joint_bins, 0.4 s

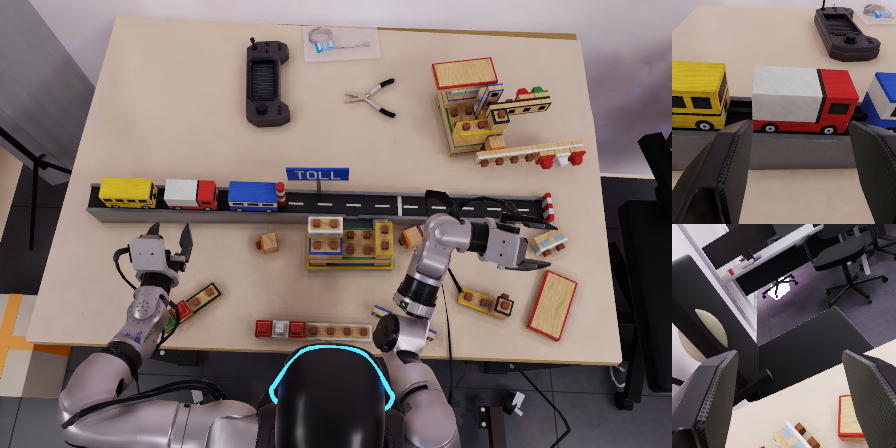R joints -67 4 -39 17 -18 -2 -77, 310 -334 221, -5 -100 -4, -87 7 -48, 55. L joints -25 103 -56 -13 -98 -31 11, 331 308 144, 97 2 -26, 2 -100 0, 51. Camera 49 -6 985, 34 2 -94, 6 -100 0

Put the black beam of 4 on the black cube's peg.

130 136 121 133 132 128 119 173 128 128 128 128 128 128 128 160
